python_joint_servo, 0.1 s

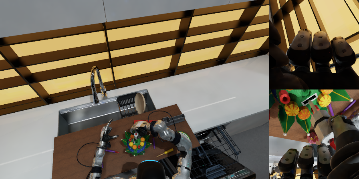R joints -87 -36 40 -6 12 25 60, 250 63 223, -48 31 -82, -55 -83 0, 24, tips 13 -88 144, 10 -122 142, 12 -90 92, 28 -90 92, 44 -95 87. L joints 3 47 2 1 -15 -28 2, 325 204 148, 45 -88 -16, 77 30 56, 91, tips -19 57 138, -21 174 125, 0 97 84, 14 99 85, 28 102 82. Camera -56 61 1038, 63 1 -78, 1 -100 -1
right.servo_j([-1.510, -0.629, 0.696, -0.105, 0.217, 0.440, 1.044])
right.gripper.move(0.024)
right.move_thumb(0.013, -0.088, 0.144)
right.move_index(0.010, -0.122, 0.142)
right.move_middle(0.012, -0.090, 0.092)
right.move_ring(0.028, -0.090, 0.092)
right.move_little(0.044, -0.095, 0.087)
left.servo_j([0.044, 0.823, 0.036, 0.011, -0.253, -0.492, 0.035])
left.gripper.move(0.091)
left.move_thumb(-0.019, 0.057, 0.138)
left.move_index(-0.021, 0.174, 0.125)
left.move_middle(0.000, 0.097, 0.084)
left.move_ring(0.014, 0.099, 0.085)
left.move_little(0.028, 0.102, 0.082)

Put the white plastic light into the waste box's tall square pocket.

right.servo_j([-1.579, -0.680, 0.660, -0.024, 0.241, 0.468, 1.113])
right.gripper.move(0.000)
